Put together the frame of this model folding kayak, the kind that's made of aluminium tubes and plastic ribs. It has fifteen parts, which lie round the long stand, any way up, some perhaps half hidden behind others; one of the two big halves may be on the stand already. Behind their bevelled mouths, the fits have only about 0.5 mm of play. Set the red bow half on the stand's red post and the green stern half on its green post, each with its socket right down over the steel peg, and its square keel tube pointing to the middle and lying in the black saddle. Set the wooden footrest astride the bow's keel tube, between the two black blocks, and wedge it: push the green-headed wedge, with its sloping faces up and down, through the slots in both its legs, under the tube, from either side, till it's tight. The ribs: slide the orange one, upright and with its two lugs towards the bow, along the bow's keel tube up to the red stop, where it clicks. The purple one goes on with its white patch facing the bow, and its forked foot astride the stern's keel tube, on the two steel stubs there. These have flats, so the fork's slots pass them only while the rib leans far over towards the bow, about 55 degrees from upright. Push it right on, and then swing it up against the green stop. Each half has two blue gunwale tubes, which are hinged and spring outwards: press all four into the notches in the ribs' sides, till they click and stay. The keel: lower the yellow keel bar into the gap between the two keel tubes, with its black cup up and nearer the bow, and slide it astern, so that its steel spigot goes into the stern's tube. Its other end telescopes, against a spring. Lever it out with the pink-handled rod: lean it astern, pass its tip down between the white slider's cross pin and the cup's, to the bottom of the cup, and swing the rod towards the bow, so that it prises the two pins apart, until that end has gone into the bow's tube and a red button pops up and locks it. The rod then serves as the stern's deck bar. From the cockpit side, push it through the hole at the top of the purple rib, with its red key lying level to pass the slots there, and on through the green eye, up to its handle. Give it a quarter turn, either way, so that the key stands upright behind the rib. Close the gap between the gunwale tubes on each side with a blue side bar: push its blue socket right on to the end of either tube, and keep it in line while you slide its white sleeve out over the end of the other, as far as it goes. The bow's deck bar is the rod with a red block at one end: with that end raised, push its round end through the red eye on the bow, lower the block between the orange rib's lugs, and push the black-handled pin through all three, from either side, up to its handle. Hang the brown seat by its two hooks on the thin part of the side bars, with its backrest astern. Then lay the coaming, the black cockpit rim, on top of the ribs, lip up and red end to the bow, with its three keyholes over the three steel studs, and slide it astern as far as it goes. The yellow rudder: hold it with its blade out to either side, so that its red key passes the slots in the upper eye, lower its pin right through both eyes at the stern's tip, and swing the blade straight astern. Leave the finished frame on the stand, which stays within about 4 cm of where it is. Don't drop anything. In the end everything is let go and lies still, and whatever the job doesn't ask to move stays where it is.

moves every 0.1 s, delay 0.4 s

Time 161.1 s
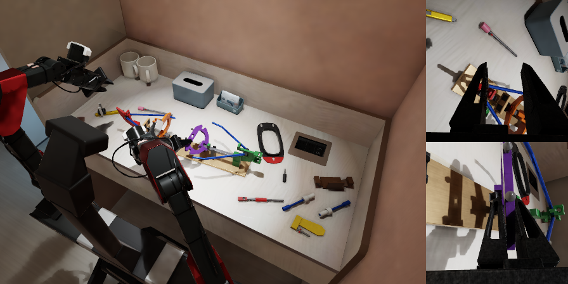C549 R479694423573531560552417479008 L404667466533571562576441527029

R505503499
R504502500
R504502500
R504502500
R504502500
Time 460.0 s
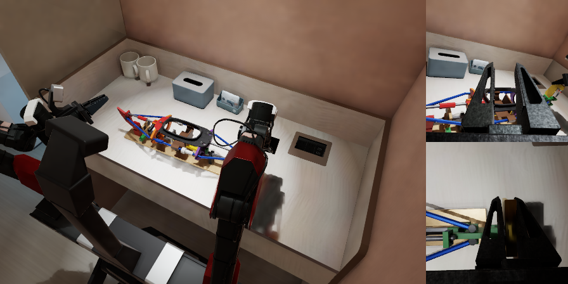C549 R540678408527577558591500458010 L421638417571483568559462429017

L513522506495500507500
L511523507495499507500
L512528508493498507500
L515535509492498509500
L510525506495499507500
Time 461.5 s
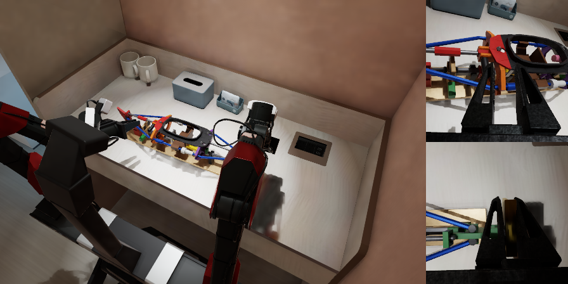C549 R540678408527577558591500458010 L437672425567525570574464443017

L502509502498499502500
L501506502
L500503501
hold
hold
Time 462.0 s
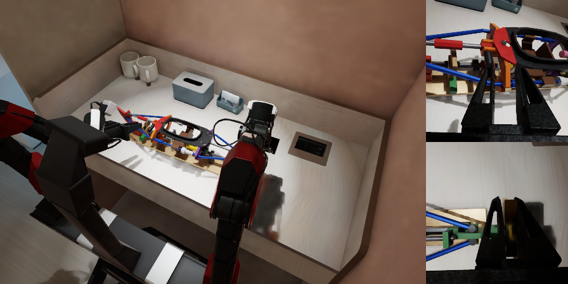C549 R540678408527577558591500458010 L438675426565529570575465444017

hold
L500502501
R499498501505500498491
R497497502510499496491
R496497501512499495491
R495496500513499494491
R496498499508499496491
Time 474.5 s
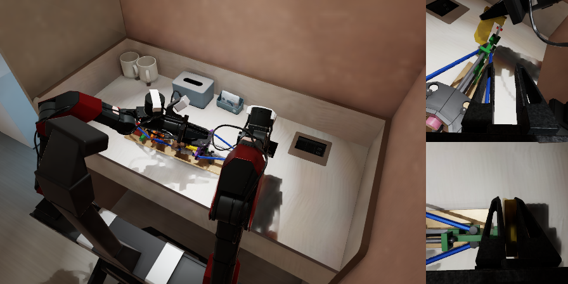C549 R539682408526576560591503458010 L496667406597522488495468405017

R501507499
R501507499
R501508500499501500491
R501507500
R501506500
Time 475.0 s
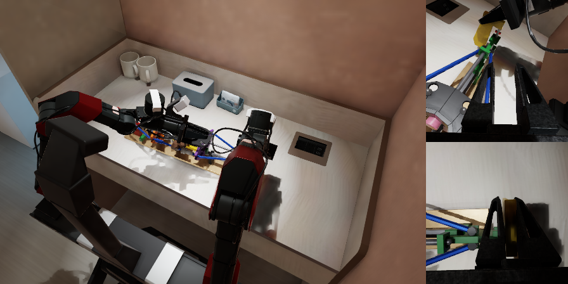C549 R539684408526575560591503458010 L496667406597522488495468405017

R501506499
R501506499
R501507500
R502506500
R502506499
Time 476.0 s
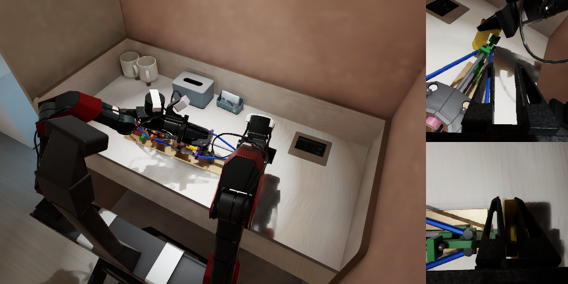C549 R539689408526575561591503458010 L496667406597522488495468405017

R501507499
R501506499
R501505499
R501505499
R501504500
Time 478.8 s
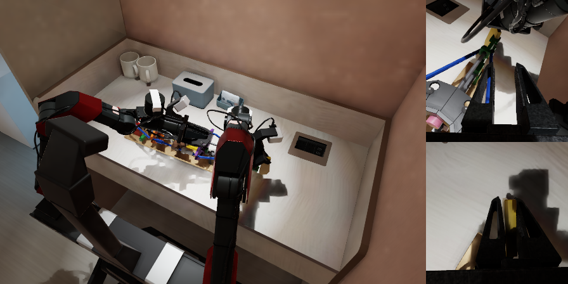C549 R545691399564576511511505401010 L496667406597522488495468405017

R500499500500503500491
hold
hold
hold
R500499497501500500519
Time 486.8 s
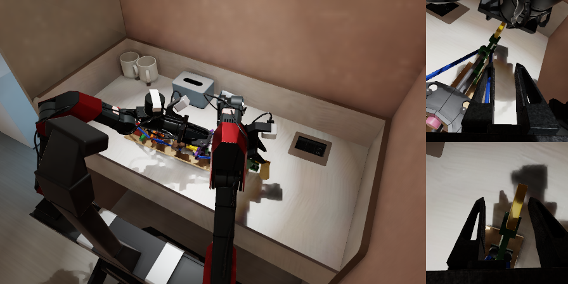C549 R539683399564576501488511401040 L496667406597522488495468405017

R499494503504500500500
R499498501
hold
hold
hold
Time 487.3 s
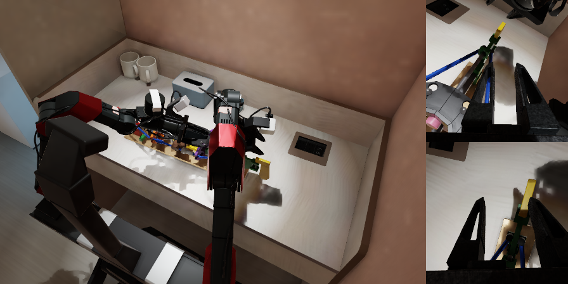C549 R538675402565575512487526404040 L496667406597522488495468405017

hold
L485500504499493501540
L471500508498487501540
L476499504498492501529
L476499504498492501510
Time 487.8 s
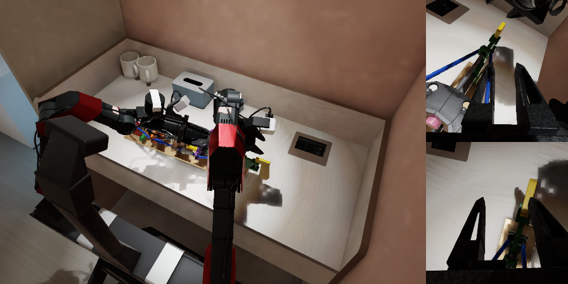C549 R538675402565575511487526404040 L496667406597522488495468405017

L470504509498487503500
L470503507498488503500
L469501506498488502500
L466503508498486503500
L470503506498489502500
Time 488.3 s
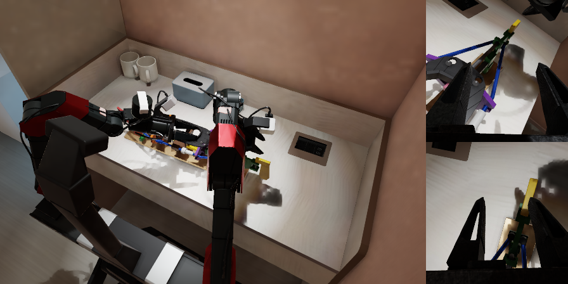C549 R538675402565575511487526404040 L484668411597525507516466407060

L470501506498489502500
L466503509498486503500
L470501506498488502500
L470501505498488502500
L468503507498487502500
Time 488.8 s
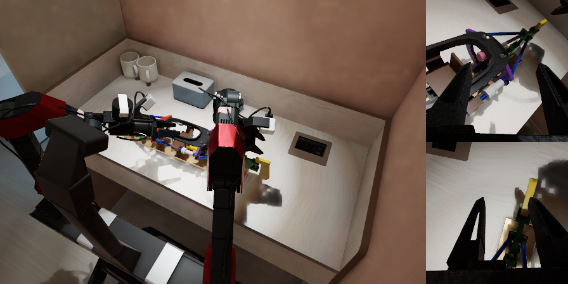C549 R538675402565575511487526404040 L469669415592529527537464414060

L471502506498489502500
L476501505498491502500
L480501504499492501500
L483501503499494501500
L486502502499495501500
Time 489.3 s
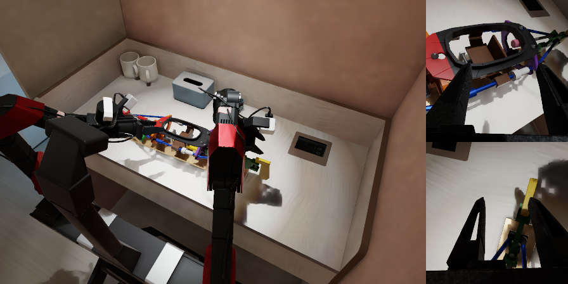C549 R538675402565575511487526404040 L454670419582534546557463427060

L488501503499495501500
L491501501499497501500
L493500501500497500500
L492500502500497500500
L492501501499497501500
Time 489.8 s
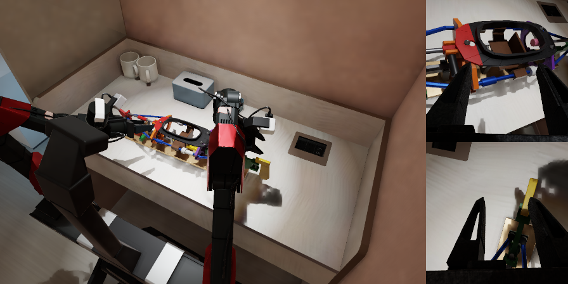C549 R538675402565575511487526404040 L446670421575537555566463434060

L492501501499497501500
L495500501
L498499500
hold
hold
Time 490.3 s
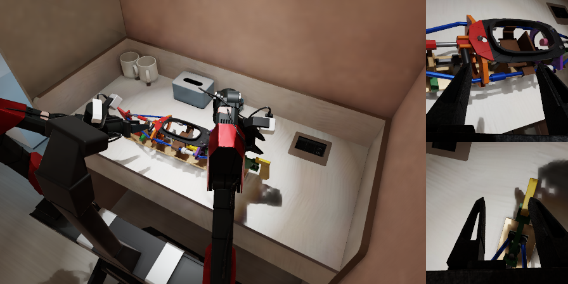C549 R538675402565575511487526404040 L443671422572538558569463438060

hold
hold
hold
hold
hold
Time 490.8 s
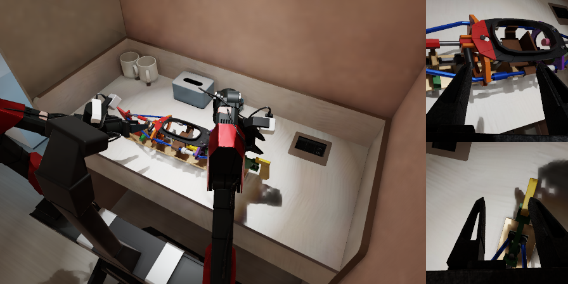C549 R538675402565575511487526404040 L442671422572538558569463438060

hold
hold
hold
hold
hold
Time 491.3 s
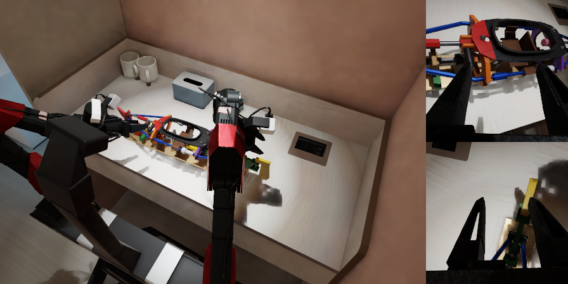C549 R538675402565575511487526404040 L442671422572538558569463438060

done
